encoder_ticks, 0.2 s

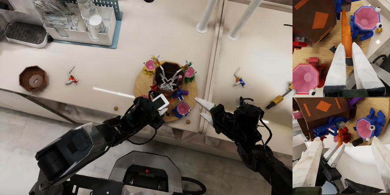R joints 17 105 -48 -18 25 66, 382 -132 157, 52 64 -57, -36 -44 -82, 70. L joints -41 120 -60 -23 -2 3, 370 -4 110, 53 -53 -66, -71 -71 0, 13. Camera 164 24 935, 27 5 -96, 17 -99 0
2240,3243,1503,1841,2328,2801,70,1578,3417,1366,1783,2022,2086,13

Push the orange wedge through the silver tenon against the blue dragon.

2240,3243,1503,1841,2328,2801,70,1576,3426,1342,1799,2024,2084,0
